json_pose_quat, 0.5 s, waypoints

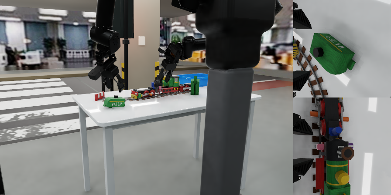R 489 51 117, 49 3 -87, 8 -100 1, 46. L 406 421 103, 36 -34 -87, 85 51 15, 76. Camera -729 828 344, 86 -46 -23, -47 -88 0
{"right": {"position": [0.489, 0.051, 0.117], "rotation": [0.003, -0.967, -0.039, -0.252], "gripper": 0.046}, "left": {"position": [0.406, 0.421, 0.103], "rotation": [0.248, 0.494, 0.831, -0.056], "gripper": 0.076}}

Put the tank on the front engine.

{"right": {"position": [0.489, 0.051, 0.116]}, "left": {"position": [0.428, 0.433, 0.104], "rotation": [0.146, 0.695, 0.688, -0.150]}}
